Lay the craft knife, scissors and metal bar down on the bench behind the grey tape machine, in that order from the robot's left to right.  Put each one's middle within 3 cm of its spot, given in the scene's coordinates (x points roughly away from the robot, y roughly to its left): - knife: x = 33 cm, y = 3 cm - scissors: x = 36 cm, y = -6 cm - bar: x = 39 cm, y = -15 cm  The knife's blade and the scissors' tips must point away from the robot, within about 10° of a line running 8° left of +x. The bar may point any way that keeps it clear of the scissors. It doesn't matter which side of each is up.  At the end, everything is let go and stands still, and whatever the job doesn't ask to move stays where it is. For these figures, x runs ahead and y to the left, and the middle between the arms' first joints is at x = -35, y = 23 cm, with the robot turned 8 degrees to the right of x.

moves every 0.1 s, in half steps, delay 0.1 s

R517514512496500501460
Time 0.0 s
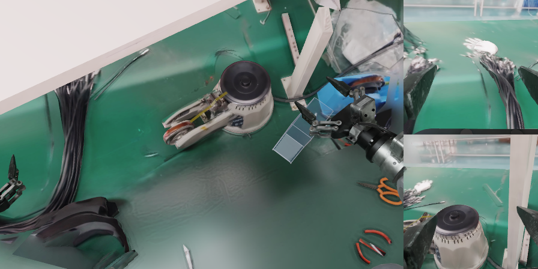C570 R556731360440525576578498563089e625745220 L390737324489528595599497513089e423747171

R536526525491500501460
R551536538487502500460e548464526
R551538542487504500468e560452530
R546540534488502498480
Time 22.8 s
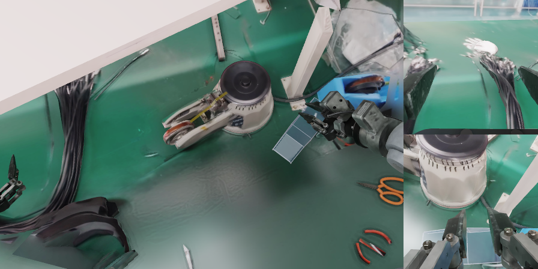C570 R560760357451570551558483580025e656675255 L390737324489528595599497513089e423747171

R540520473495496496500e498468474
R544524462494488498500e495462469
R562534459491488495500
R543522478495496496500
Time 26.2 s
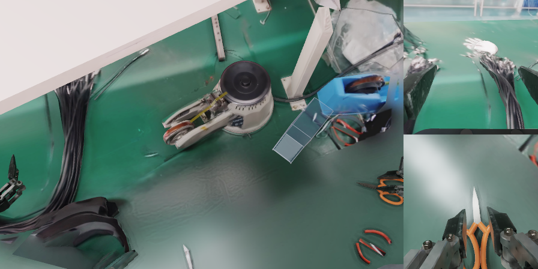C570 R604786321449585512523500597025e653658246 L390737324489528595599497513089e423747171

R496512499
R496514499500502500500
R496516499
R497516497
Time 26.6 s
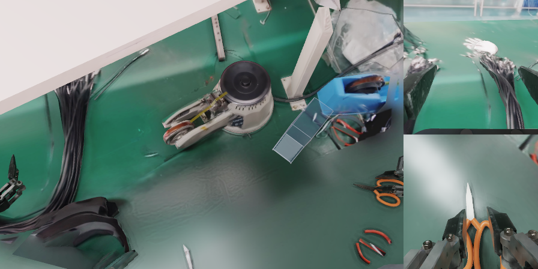C570 R604789321449585513524500597025e654658248 L390737324489528595599497513089e423747171

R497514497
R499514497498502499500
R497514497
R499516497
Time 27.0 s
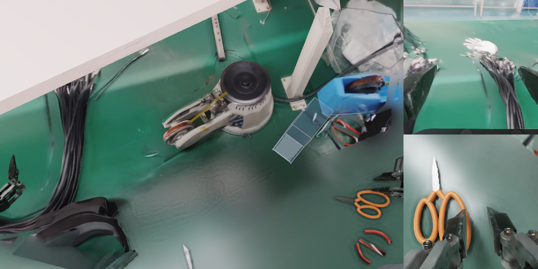C570 R603791321449585513524500597025e654659249 L390737324489528595599497513089e423747171

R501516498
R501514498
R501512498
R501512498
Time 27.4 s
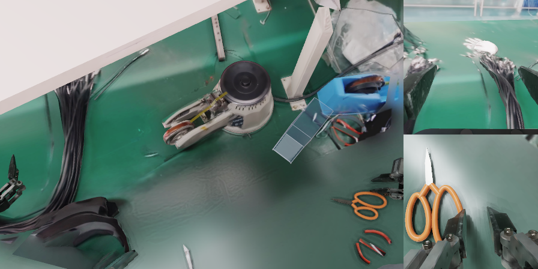C570 R603793321449585513525500597025e654660251 L390737324489528595599497513089e423747171

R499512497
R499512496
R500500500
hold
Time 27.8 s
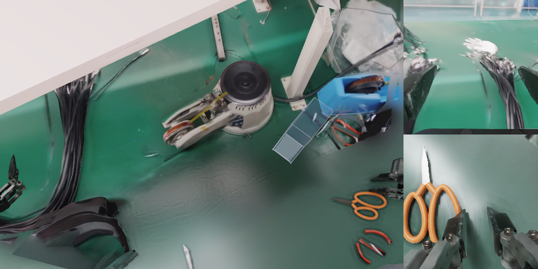C570 R603795321449585513525500597025e654661252 L390737324489528595599497513089e423747171

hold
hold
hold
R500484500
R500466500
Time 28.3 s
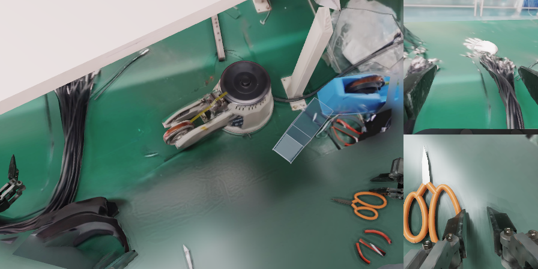C570 R603794321449585512525501597025e654660251 L390737324489528595599497513089e423747171

R478458491504498501500
R456464479
R446478472
R452490474501496503500
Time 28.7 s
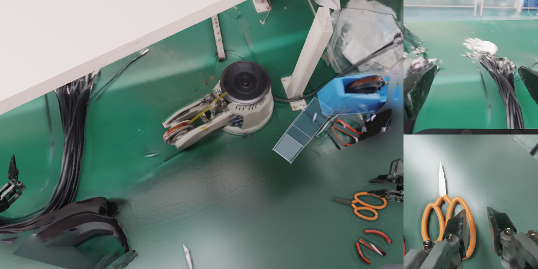C570 R597788318449585513524500597025e653657247 L390737324489528595599497513089e423747171

R459496476e496486505
R469498479e496486507
R481498487
R486500491
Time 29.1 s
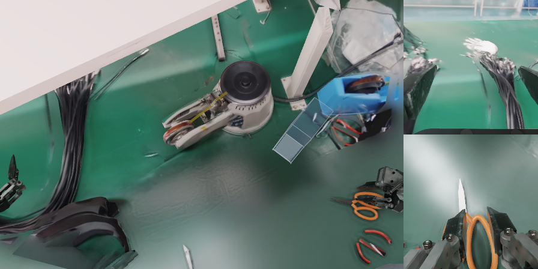C570 R591787314448585512522500597025e653655246 L390737324489528595599497513089e423747171

R485502493501498498500
R483502488
R482502492
R484502492
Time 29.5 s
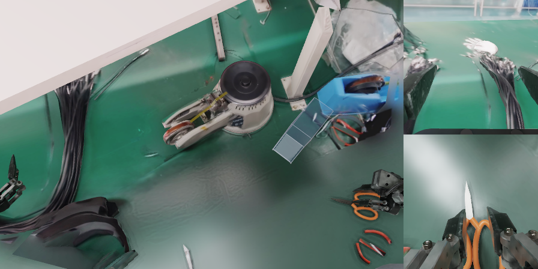C570 R589788313449585512522499598025e652655247 L390737324489528595599497513089e423747171

R484502491
R487502489
R490502492
R495500496
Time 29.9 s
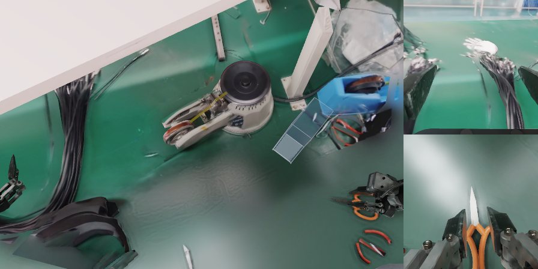C570 R587788312449585512522499598025e652655247 L390737324489528595599497513089e423747171

hold
hold
R497506497
R497512497
R497512497
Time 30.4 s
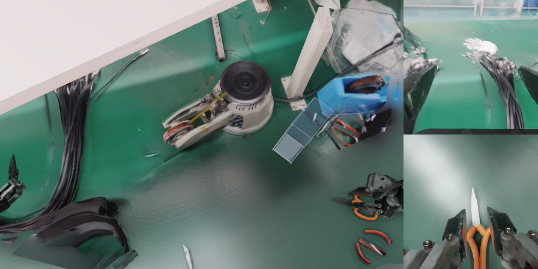C570 R586789311449585512522499598025e653656248 L390737324489528595599497513089e423747171

R498512499
R498514499499502502500
R498510499
R500512500
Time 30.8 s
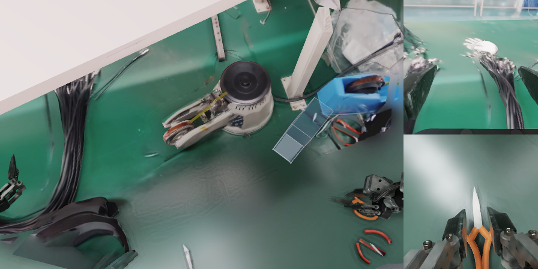C570 R586792311448585512522500598025e653657250 L390737324489528595599497513089e423747171

R500514500
R500512500
R500510500
R500510500
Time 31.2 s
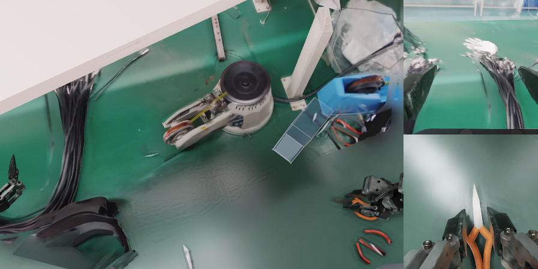C570 R586794311448585512522500597025e653658251 L390737324489528595599497513089e423747171

R501512498
R501512498
R500500500
R500500500500500500500
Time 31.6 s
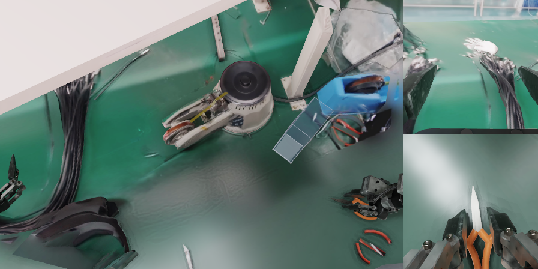C570 R585795312448584512522499597025e653659252 L390737324489528595599497513089e423747171

R500498500
hold
R500502500500500500474
R500504500500500500474
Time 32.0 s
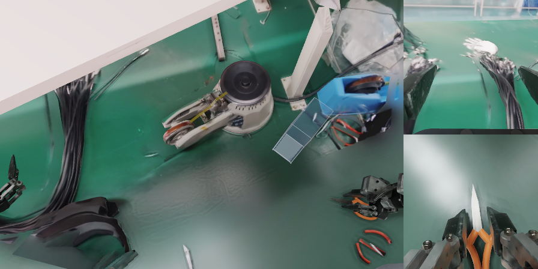C570 R585795312448584512522500598022e653659252 L390737324489528595599497513089e423747171

R500502500500500500482
R502500501500500500492
R502502501500500500492
R502502501500500500492
R496480505
R493460508502502501492
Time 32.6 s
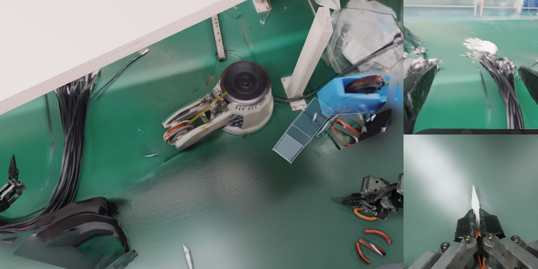C570 R585794311448584512522500598008e653659252 L390737324489528595599497513089e423747171

R472448527509502503492
R458448539512502502492
R447452546513504504492
R446454548513504504492
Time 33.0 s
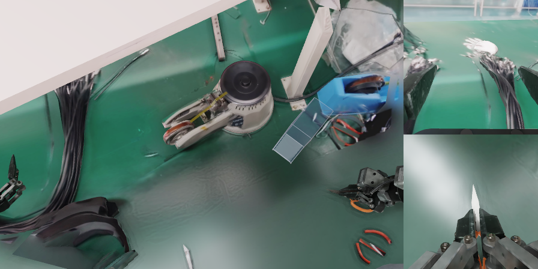C570 R579785318447583518525494597008e653657248 L390737324489528595599497513089e423747171

R448458544513502504492e499502508
R461470529509500503492e499498510
R465474524508500503492
R456468536509502503492
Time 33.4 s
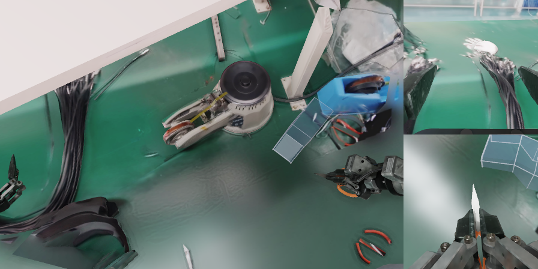C570 R572779324446581524527489596008e653658249 L390737324489528595599497513089e423747171

R446460543511502504492
R459470529509502503492
R459470529509502503492
R454466537509502503492
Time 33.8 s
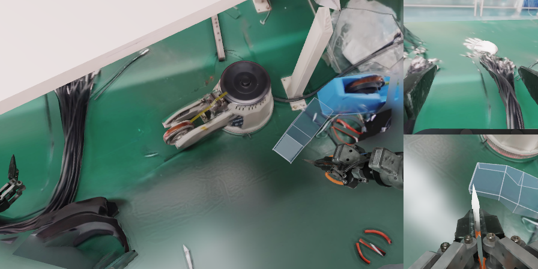C570 R564773332447578531530483594008e654661251 L390737324489528595599497513089e423747171

R443458544513502504492
R460470531509500503492
R460472527509500505492e500508525
R454468537511504504492e499512534
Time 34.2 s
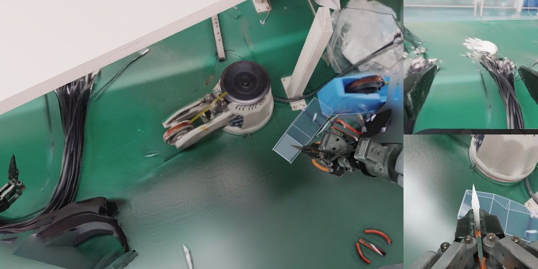C570 R555767340445575538532477592008e655665255 L390737324489528595599497513089e423747171

R445464539509502503492
R459472522508500503492
R461470529509500503492
R454468537509502503492
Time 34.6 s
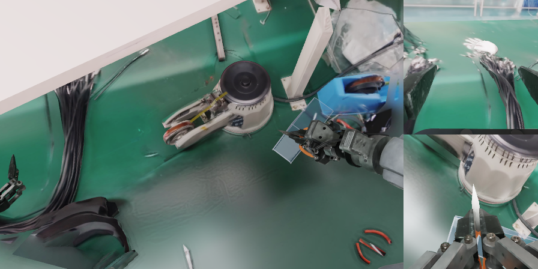C570 R548762346446572543534472590008e655669262 L390737324489528595599497513089e423747171

R443460544511502504492
R461472529509502503492
R458472530509502503492
R454470537509502503492
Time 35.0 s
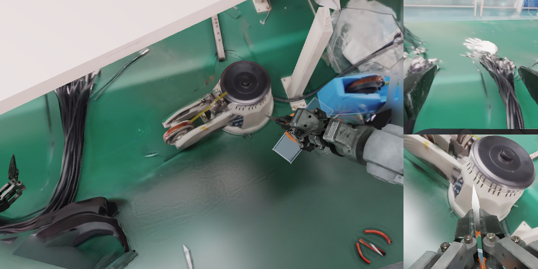C570 R540757353446569549537467587008e654675269 L390737324489528595599497513089e423747171

R441460544511500504492
R464472532508502503492
R460472531508502503492
R455472542510504501492
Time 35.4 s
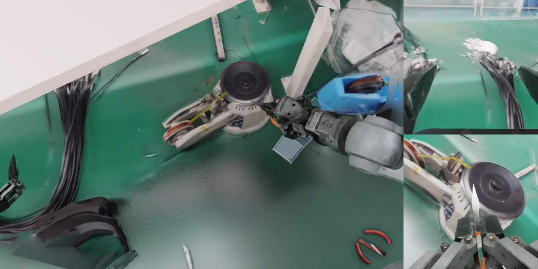C570 R532752360447565554539462584008e651681279 L390737324489528595599497513089e423747171

R442464548511502504492
R460476531508500503492
R462476534508502503492
R456476542510504501492
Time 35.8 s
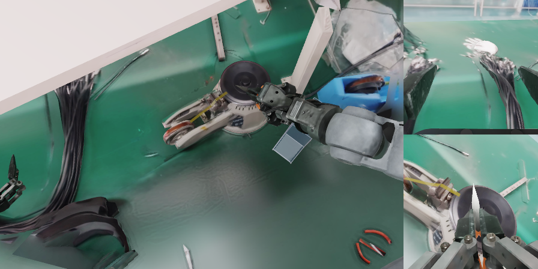C570 R523747368447562559541458581008e647687289 L390737324489528595599497513089e423747171

R444470549509504503492
R460480531506502502492
R459482535508502503492e470534539
R455484546510504501492e458534549
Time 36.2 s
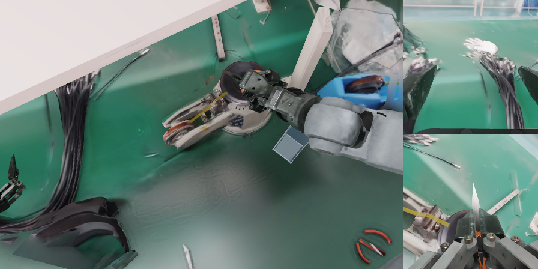C570 R515744375448558563543454578008e641692297 L390737324489528595599497513089e423747171

R446486549508504503492
R462488532
R463494534504504501492
R457500547506506500492
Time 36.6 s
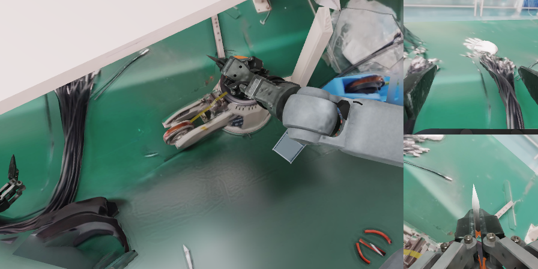C570 R507742383449555567545451575008e633696306 L390737324489528595599497513089e423747171

R444502553506506500492
R465500535
R468508534502504501492
R464520545501506503492
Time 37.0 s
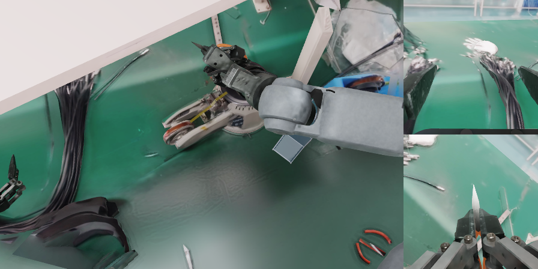C570 R498742393452552571548449571008e622697316 L390737324489528595599497513089e423747171

R458526545499506502492e447494539
R466536546497508503492e448488537
R467538548495510503492
R472546546492510504492
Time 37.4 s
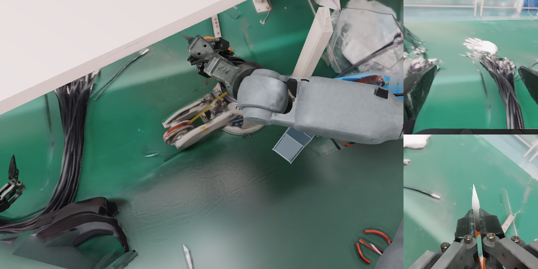C570 R491750402455553572553452569008e613698322 L390737324489528595599497513089e423747171

R476550541489510507492
R485560539485510506492e457498522
R484560541484512505492e455494523
R492534531491508503492
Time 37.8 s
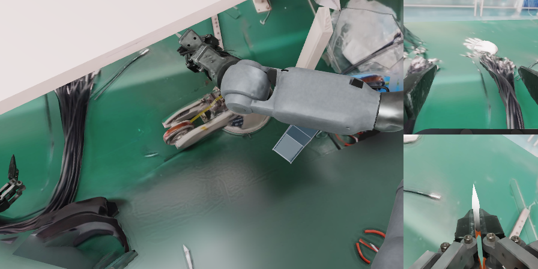C570 R487762409458559569560461570008e604700326 L390737324489528595599497513089e423747171

R492536529488508504492
R493554534479512506492
R494554536479512506492e459496516
R498550537475514504492e455488517
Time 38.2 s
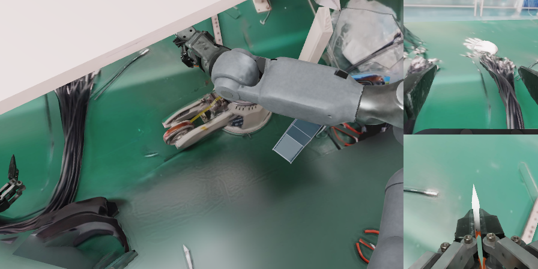C570 R485770414460565565566471570008e598701329 L390737324489528595599497513089e423747171

R503552543472516503492
R501530534482510503492
R502528532482510503492
R501538528476512503492e449484513
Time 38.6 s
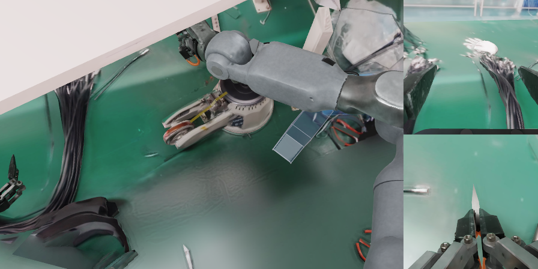C570 R485780420463575556572485568008e589700331 L390737324489528595599497513089e423747171

R502524526485510501492e458476511
R508516528490508499492
R503520522487508502492
R503522522487508502492
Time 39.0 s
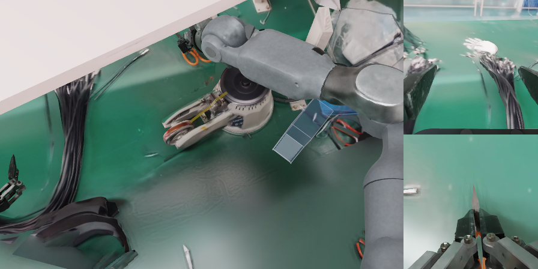C570 R485787424466581547576495564008e580698333 L390737324489528595599497513089e423747171

R502514513492506499492e468478506
R501510509496504499492e475474506
R503508509499502497492
R503512509
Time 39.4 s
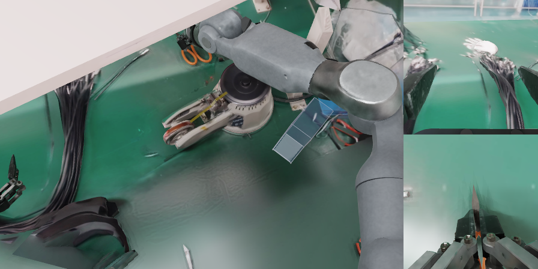C570 R486790426468584544579498562008e575696334 L390737324489528595599497513089e423747171

R500514506497502501492
R501516503e480486502
R503516503496502501492e478480503
R506506508
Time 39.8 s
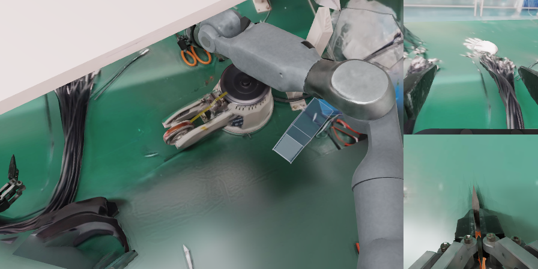C570 R485793426467585542579501561008e573696334 L390737324489528595599497513089e423747171

R504498508
hold
hold
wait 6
R499500502500500500518
